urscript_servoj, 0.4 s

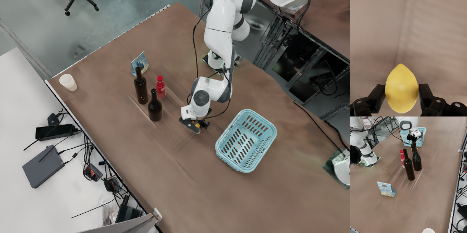R joints 13 15 15 -125 -5 136 21, 471 260 95, -7 -1 -100, 21 -98 0, 53. Camera 867 509 1268, -26 -29 -92, -74 67 0
servoj([0.2342, 0.2672, 0.2639, -2.1888, -0.0931, 2.3754, 0.3640])
rq_move(49)

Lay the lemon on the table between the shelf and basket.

servoj([0.2593, 0.3777, 0.2388, -2.1786, -0.1301, 2.4693, 0.3926])
rq_move(207)
